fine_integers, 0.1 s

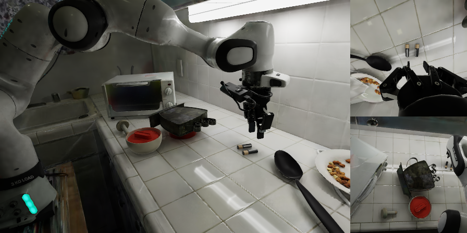R 701 -295 59, 3 -1 -100, 36 93 0, 49. Camera 170 -694 381, 45 81 -37, 86 -51 -8
70061,-29464,5875,5657,30623,-120,4916

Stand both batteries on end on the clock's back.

65631,-28519,6123,5291,28703,-629,6700
